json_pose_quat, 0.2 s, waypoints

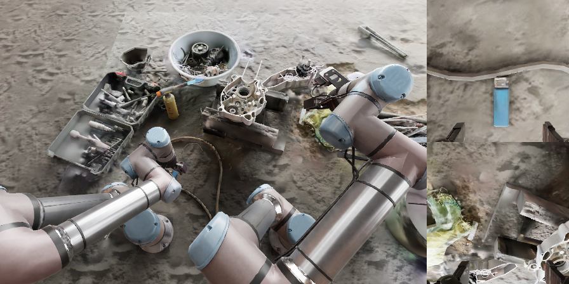R 373 -325 419, 49 2 -87, -3 100 1, 88. L 270 232 61, 0 0 -100, 27 96 0, 88. Camera -112 14 1028, 49 3 -87, 3 -100 -1
{"right": {"position": [0.373, -0.325, 0.419], "rotation": [0.252, -0.012, 0.968, 0.010], "gripper": 0.088}, "left": {"position": [0.270, 0.232, 0.061], "rotation": [0.000, 0.134, 0.991, 0.000], "gripper": 0.088}}

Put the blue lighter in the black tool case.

{"left": {"position": [0.256, 0.234, 0.014], "rotation": [0.000, 0.135, 0.991, 0.001]}}
